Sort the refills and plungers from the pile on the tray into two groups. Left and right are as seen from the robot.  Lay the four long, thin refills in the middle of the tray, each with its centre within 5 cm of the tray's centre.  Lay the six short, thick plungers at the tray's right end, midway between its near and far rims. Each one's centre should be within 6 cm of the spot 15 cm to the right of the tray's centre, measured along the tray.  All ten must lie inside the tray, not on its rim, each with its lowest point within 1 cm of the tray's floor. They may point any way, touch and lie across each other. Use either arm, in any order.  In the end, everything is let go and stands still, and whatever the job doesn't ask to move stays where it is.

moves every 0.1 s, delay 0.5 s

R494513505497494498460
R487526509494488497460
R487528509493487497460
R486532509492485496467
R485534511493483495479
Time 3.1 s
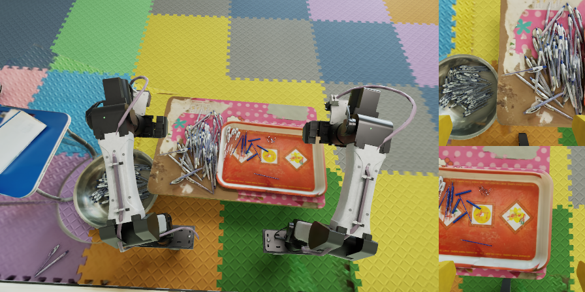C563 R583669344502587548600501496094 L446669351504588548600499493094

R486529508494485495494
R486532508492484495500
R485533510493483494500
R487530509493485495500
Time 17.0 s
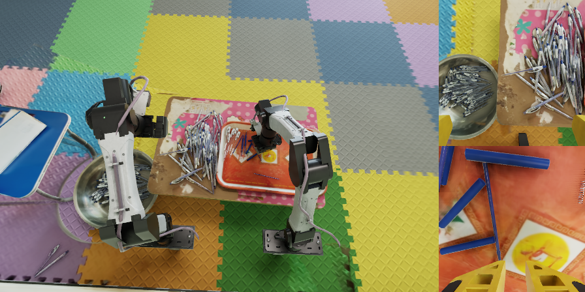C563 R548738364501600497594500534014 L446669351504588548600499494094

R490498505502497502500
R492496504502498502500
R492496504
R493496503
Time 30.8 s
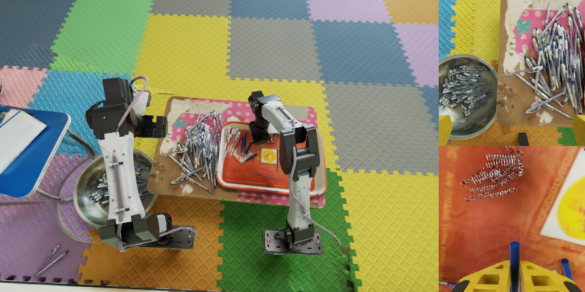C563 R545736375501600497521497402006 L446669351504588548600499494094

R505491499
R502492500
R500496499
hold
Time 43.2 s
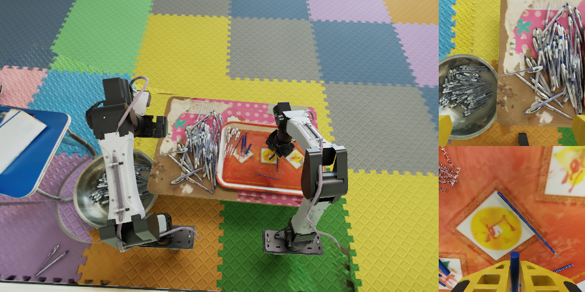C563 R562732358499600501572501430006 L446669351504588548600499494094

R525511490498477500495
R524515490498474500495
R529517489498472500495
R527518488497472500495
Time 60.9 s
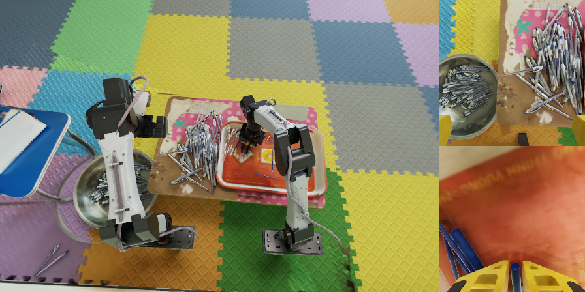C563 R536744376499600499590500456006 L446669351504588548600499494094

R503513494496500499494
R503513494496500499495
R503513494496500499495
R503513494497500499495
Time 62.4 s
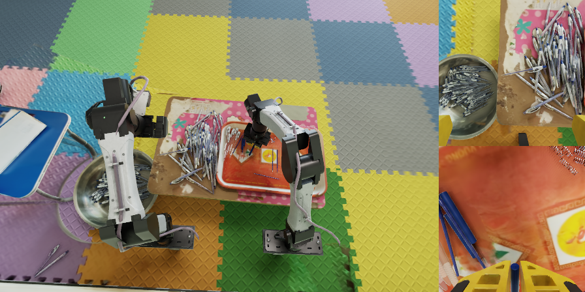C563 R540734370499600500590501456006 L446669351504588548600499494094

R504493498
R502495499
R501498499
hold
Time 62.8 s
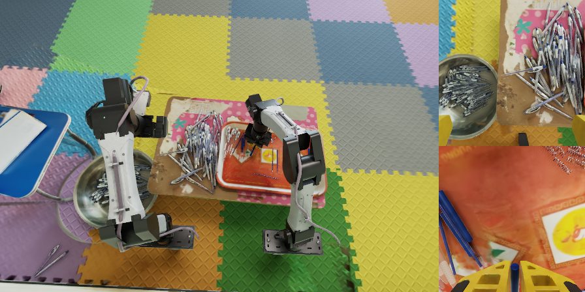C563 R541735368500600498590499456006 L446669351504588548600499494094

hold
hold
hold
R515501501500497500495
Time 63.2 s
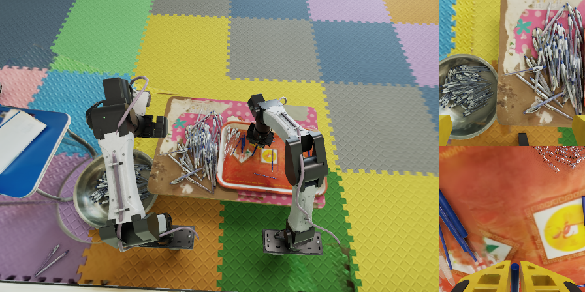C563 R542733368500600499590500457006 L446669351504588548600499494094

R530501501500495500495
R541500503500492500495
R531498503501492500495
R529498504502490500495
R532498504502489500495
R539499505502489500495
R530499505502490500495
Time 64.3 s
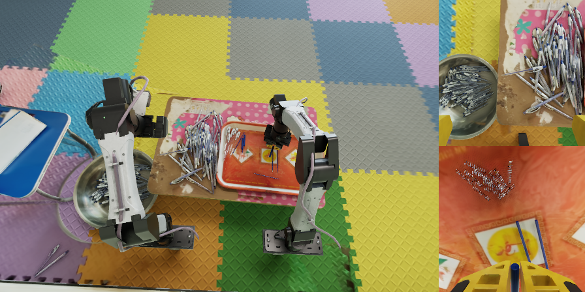C563 R563734367499600497593499464006 L446669351504588548600499494094

R529503507502489500495
R530507509502489500495
R533511510502489500495
R530513509501490500495
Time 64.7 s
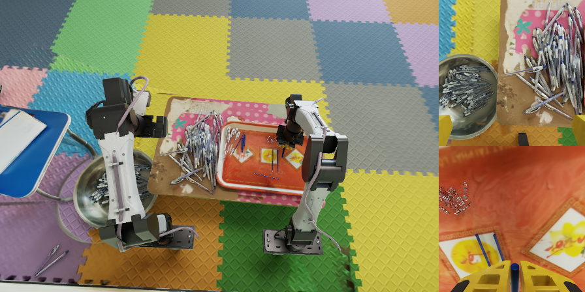C563 R575734367499600497596500471006 L446669351504588548600499494094

R517513509500492500495
R510516509500493500495
R507518510500495500495
R508521508500496500495
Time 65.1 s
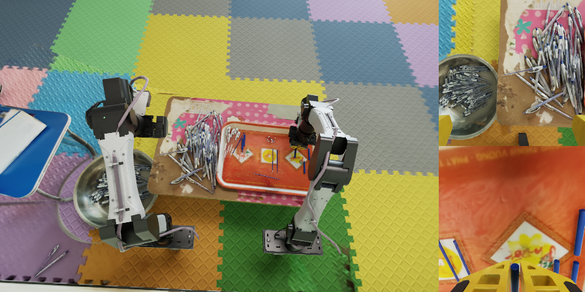C563 R586734367499600499598501478006 L446669351504588548600499494094

R507522505498497500495
R506521503498497500495
R504521501497498500495
R504522500497498501495
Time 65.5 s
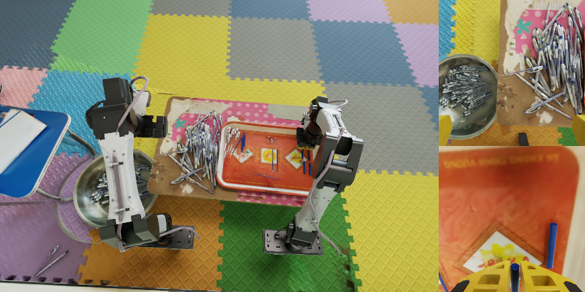C563 R590736368499600500599501485006 L446669351504588548600499494094

R504523499496498501495
R504522498496498501495
R502519499497499500495
R500516499
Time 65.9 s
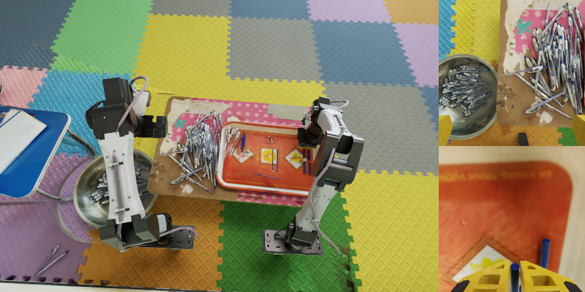C563 R593739370500600502599501487006 L446669351504588548600499494094

R499515499497499501495
R499514499497499501495
R499514500497499501495
R500511500
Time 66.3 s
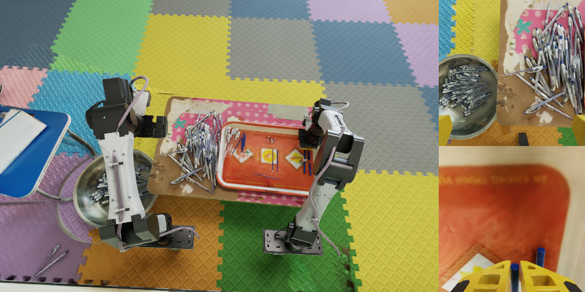C563 R594741369499600501599501488006 L446669351504588548600499494094

R500506501
R500502502
R500502502
R500502502
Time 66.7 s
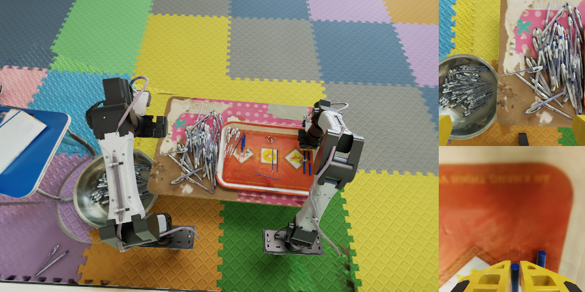C563 R594743369499600500599501489006 L446669351504588548600499494094

R500501502500500500514
R500501502500500500509
R497479502500500499506
R494458501
R480459505
R468468511507500498500
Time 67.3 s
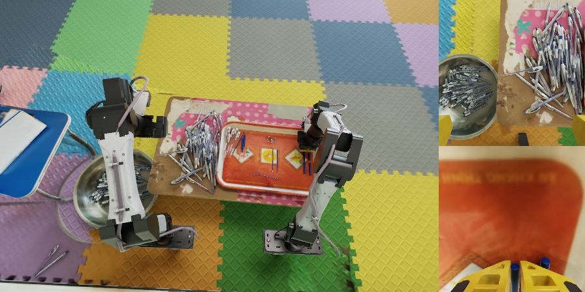C563 R594744369498600499599502489008 L446669351504588548600499494094

R456476510507500498500
R452481504505501499500
R453485499503502500500
R454486498503503500500
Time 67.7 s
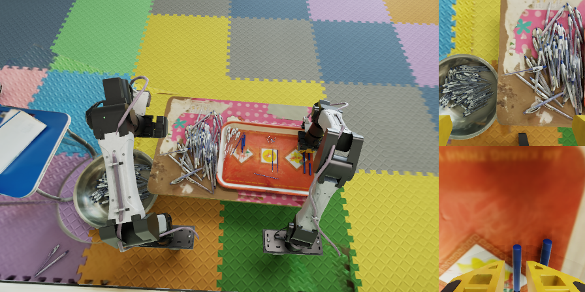C563 R593740367497600494599502489015 L446669351504588548600499494094

R453486499504504500500
R453485499504504500500
R453485499504504500500
R453485499504503500500
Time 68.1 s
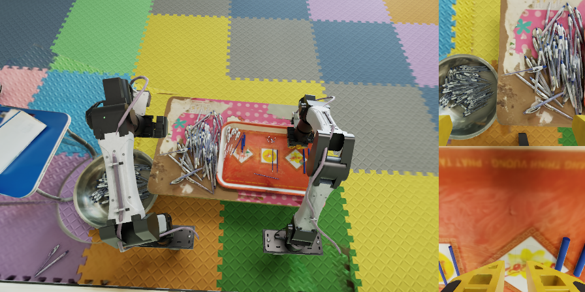C563 R578737369499600496600501493015 L446669351504588548600499494094

R453485499504503500500
R453485500504503501500
R453485502504504501500
R453486504505504501500
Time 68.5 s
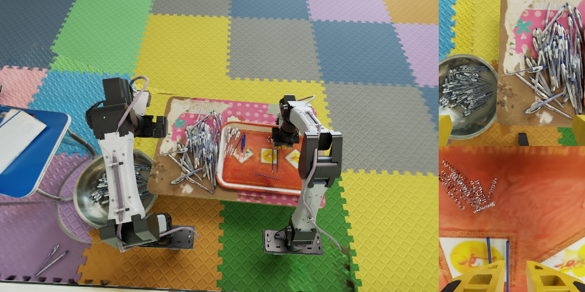C563 R564737368500600495600500493015 L446669351504588548600499494094

R455489504504504501500
R466493502502504501500
R474499502501504500500
R478502501501503500500
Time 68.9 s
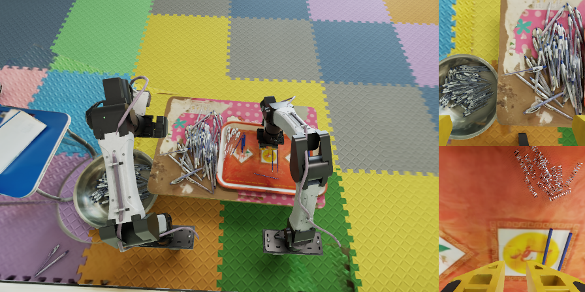C563 R549737367500600496600500494015 L446669351504588548600499494094

R478504501
R480503501
R482501504
R484500504
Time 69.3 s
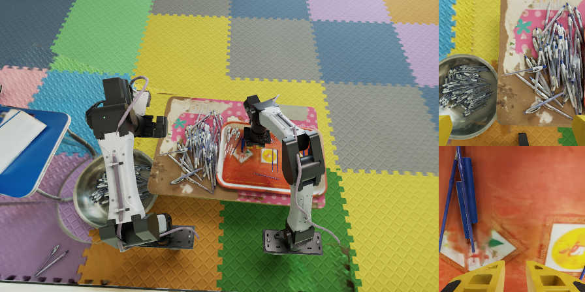C563 R538736368500600498600500492015 L446669351504588548600499494094

R485499504
R485499504
R485499504
R486499504
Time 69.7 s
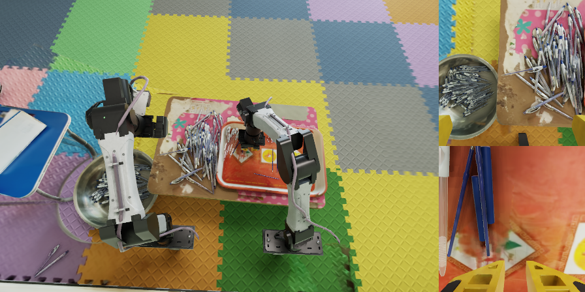C563 R534739367501600497600499492015 L446669351504588548600499494094

R488497505
R490495505
R491494505
R491494505
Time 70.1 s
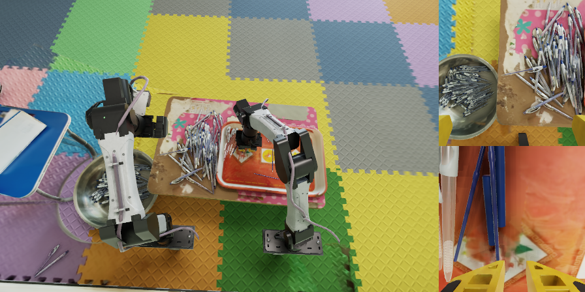C563 R531740367501600497600499491015 L446669351504588548600499494094

R491494505
R491494505
R493495503
R497497501
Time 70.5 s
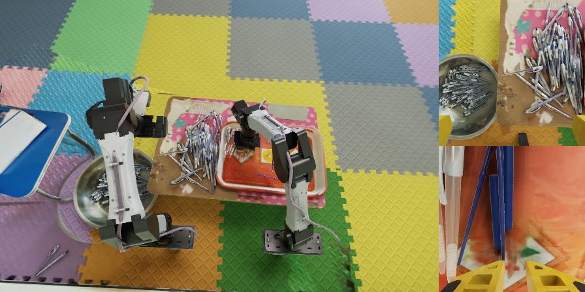C563 R531741367501600496600499491015 L446669351504588548600499494094

R499498501
hold
hold
hold
hold
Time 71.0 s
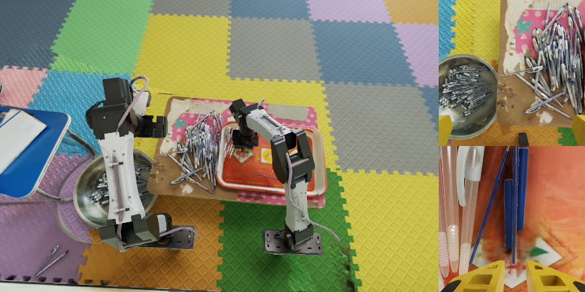C563 R528740368500600498600500491015 L446669351504588548600499494094

R500506503500499501500
R498512506501498501500
R498517507
R500520504
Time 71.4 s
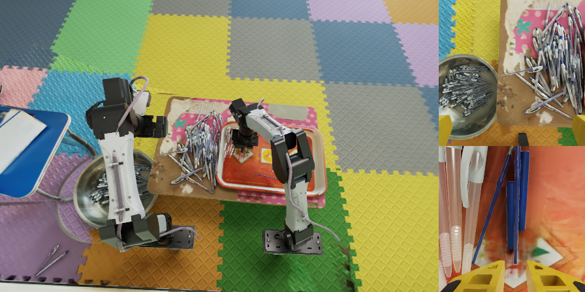C563 R528740368500600499600500490015 L446669351504588548600499494094

R502519500497499499500
R503518497496499499500
R503513496497499499492
R503513496497499499492
R502513496497499500500
R502513496496499500500
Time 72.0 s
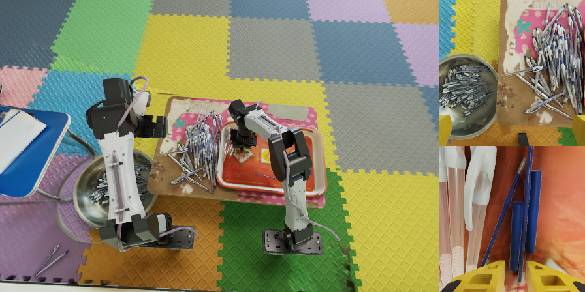C563 R527744371499600500600501490015 L446669351504588548600499494094

R502513495496499500500
R502513496496499500500
R502513496497499500493
R502513496497499500493
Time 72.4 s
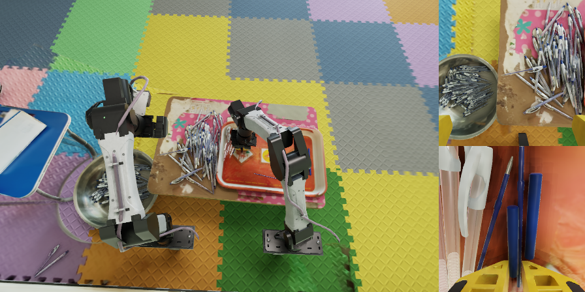C563 R528744371500600501600500490008 L446669351504588548600499494094

R502513495497499500493
R502513495497499500493
R502513495497499500493
R503494492498499500493
R505475489499499501493
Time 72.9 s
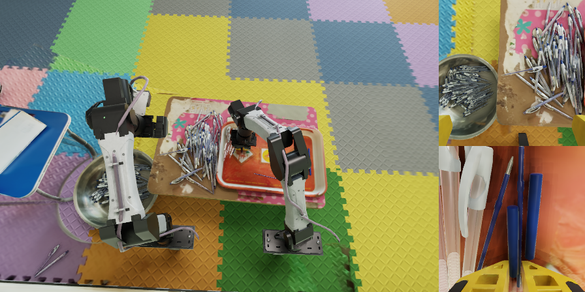C563 R527744371500600501600500490008 L446669351504588548600499494094

R516466482
R526458479502499503493
R522466484503499503493
R516481490
R509495493
R507499492
R507498493
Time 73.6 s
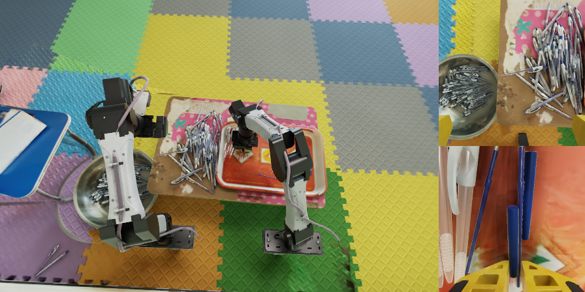C563 R530738366501600499600499491008 L446669351504588548600499494094

R507498493
R505496496
R502494499
R500495500
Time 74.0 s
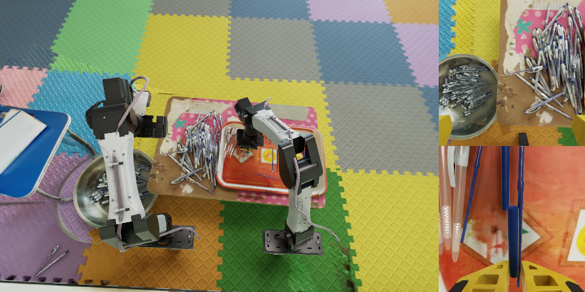C563 R532734365500600501600500491008 L446669351504588548600499494094

R500498499
hold
hold
hold
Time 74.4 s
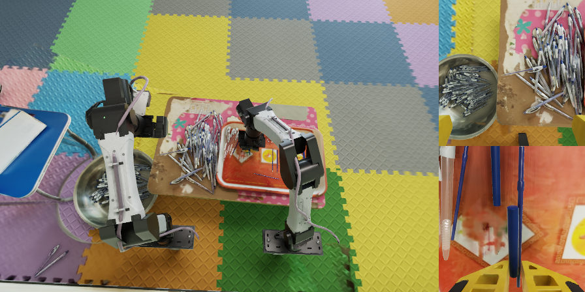C563 R534734364500600500600500492008 L446669351504588548600499494094

hold
R514500495
R528500489
R534499489
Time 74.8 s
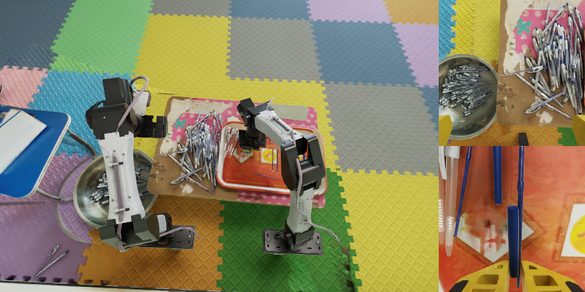C563 R534733364499600500600501492007 L446669351504588548600499494094

R535498490
R535499489
R533500489501498499494
R534500490
R535501489501498499494
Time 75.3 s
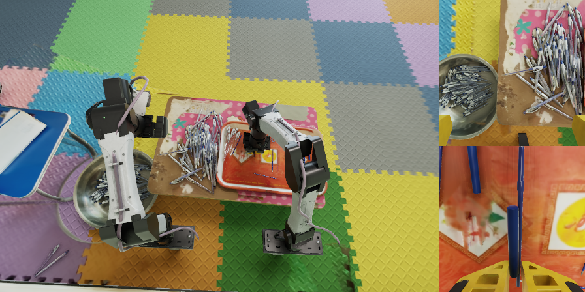C563 R542734360499600498599501490007 L446669351504588548600499494094

R534501489
R535501489
R536501489500497500494
R534501489
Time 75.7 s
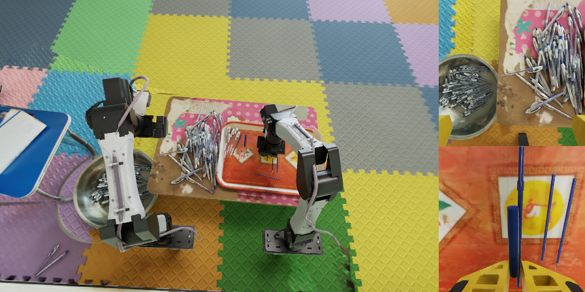C563 R553733355499600499599501489007 L446669351504588548600499494094

R534506489500497499494
R533510489500497499494
R532512489500497499494
R527511491500497499494
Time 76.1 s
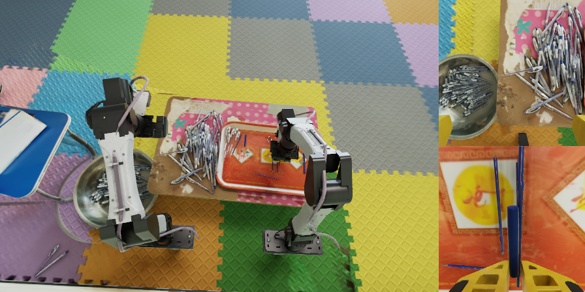C563 R566733350499600499599501487007 L446669351504588548600499494094

R516507495500496499494
R510509498500496499494
R508512499500497499494
R508515498
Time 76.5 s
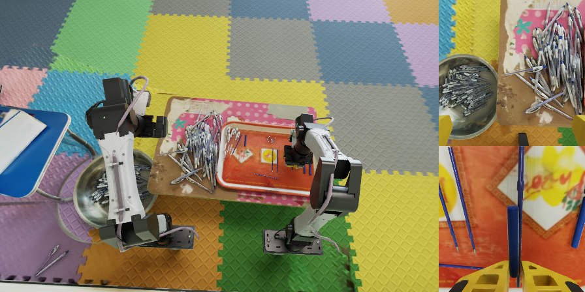C563 R578735346498600499599501486007 L446669351504588548600499494094

R507515497
R505514498
R505514497
R505515497
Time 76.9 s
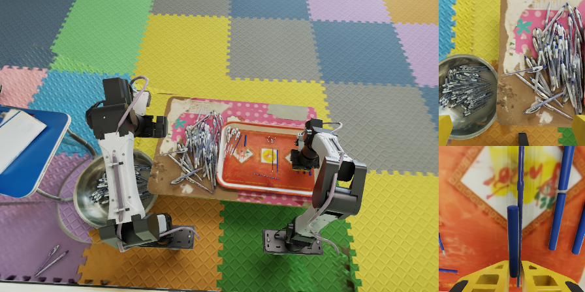C563 R582738344499600500599501488007 L446669351504588548600499494094

R505517496
R504516497497500500494
R502514497496500500494
R501511497496500500494
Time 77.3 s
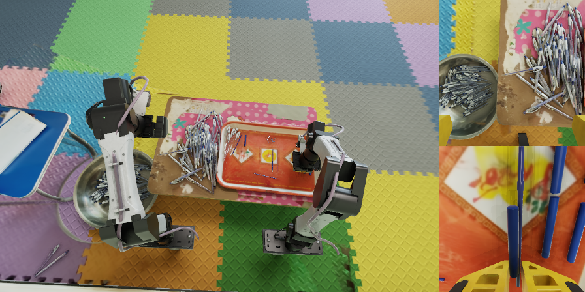C563 R584740344499600502599501489007 L446669351504588548600499494094

R501511498497500500494
R501510498497500500494
R501510498497500500494
R501508498
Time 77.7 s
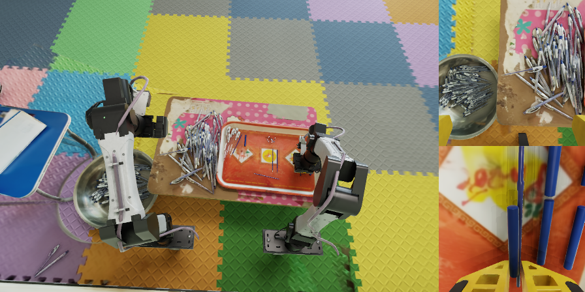C563 R585742343499600502599501489007 L446669351504588548600499494094

R501504499
hold
hold
hold
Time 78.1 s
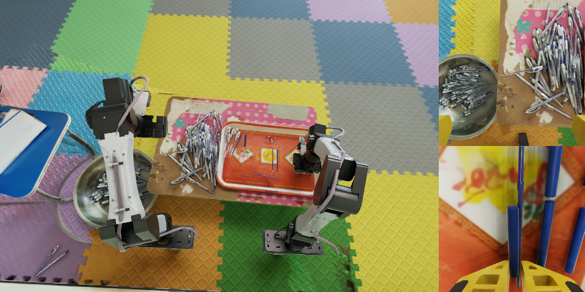C563 R585743343499600500599501489007 L446669351504588548600499494094

R500500500500500499514
R500500500500500499505
R497478502
R493456504
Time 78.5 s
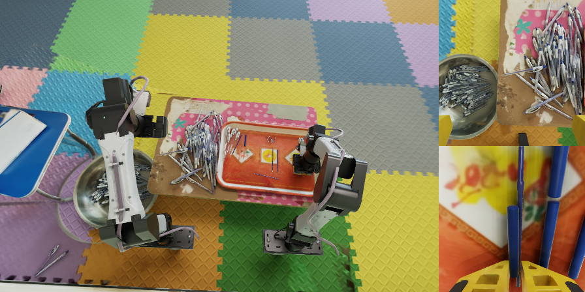C563 R585744343498600499599502489007 L446669351504588548600499494094

R482458519503500499507
R473467538509500498507
R466481536507501499500
R464490530504502500500
R462494529502503500500
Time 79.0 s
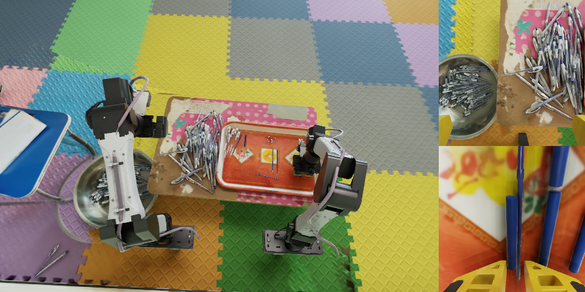C563 R585742339497600491599502488012 L446669351504588548600499494094

R462494529502503500500
R462492530502504501500
R461492530502504501500
R462493529502504501500
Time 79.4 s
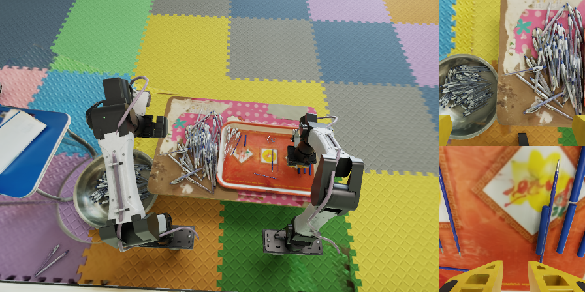C563 R576735349500600498600500491018 L446669351504588548600499494094

R460493528502503501500
R459493529502503501500
R459493528503503501500
R459493528503503501500
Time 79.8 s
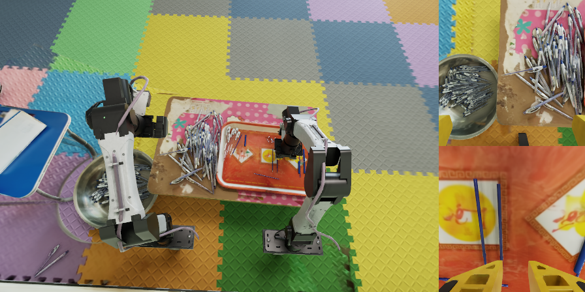C563 R565735357500600497600500491018 L446669351504588548600499494094

R459493527502503501500
R461494526502503501500
R471494519502502501500
R474499511502502501500
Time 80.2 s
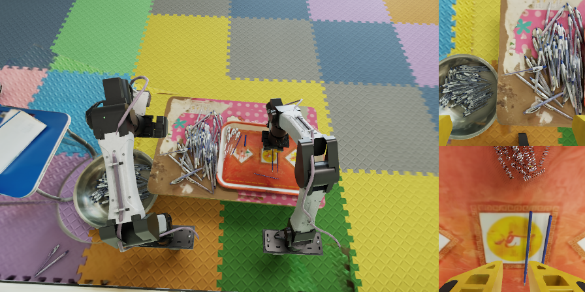C563 R554735366500600498600500491018 L446669351504588548600499494094

R476501508
R475504506
R477503506
R480501507502501501500
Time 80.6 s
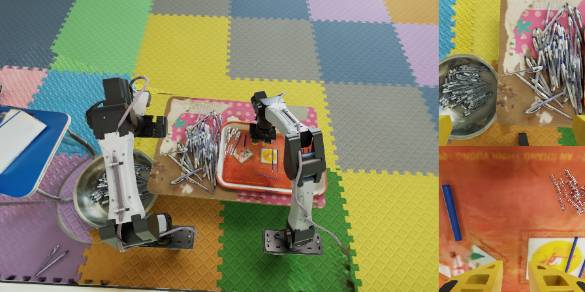C563 R543735373500600498600499490018 L446669351504588548600499494094

R481499508503501502500
R482498508503501502500
R482498507503501502500
R482499507502501502500
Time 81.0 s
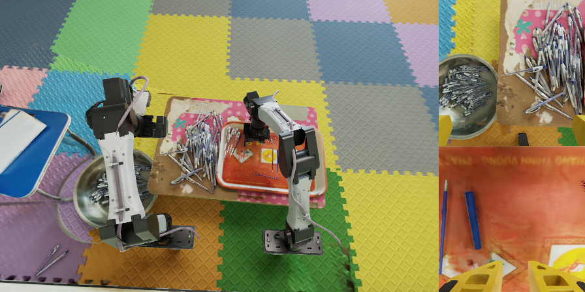C563 R539738373501600496599499490018 L446669351504588548600499494094

R482499506
R484497506
R486495505503500502500
R487494506503500502500
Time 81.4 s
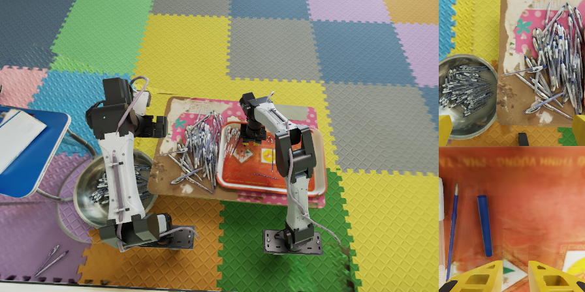C563 R536740374501600496599499489018 L446669351504588548600499494094

R488494505503500502500
R489494504
R489494504
R490494504
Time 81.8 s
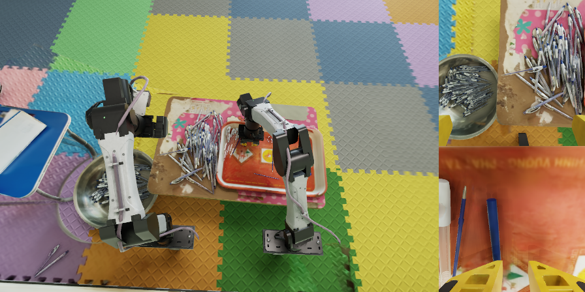C563 R535741374501600496599498488018 L446669351504588548600499494094

R494495504
R497498502
hold
hold
